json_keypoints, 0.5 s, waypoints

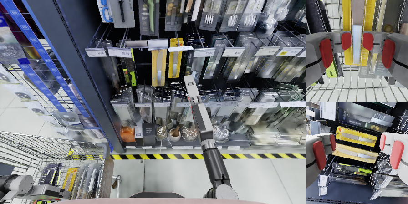R 545 -151 993, 100 6 -5, -3 -25 -97, 106. L 189 543 463, 2 -7 -100, 3 -100 7, 20. Base. Camera 80 1 1461, 64 2 -77, 1 -100 -2
{"right": {"points": [425.4, -158.4, 998.8, 547.1, -136.0, 1054.2, 543.1, -166.9, 932.1]}, "left": {"points": [186.8, 551.9, 582.7, 189.8, 523.1, 464.5, 188.4, 562.9, 461.5]}, "base": [0.0, 0.0, 0.000]}

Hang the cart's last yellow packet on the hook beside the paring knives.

{"right": {"points": [425.3, -158.5, 998.6, 546.9, -136.0, 1054.1, 543.1, -166.9, 932.0]}, "left": {"points": [187.9, 552.0, 583.6, 190.8, 524.8, 465.3, 189.8, 561.5, 462.6]}}
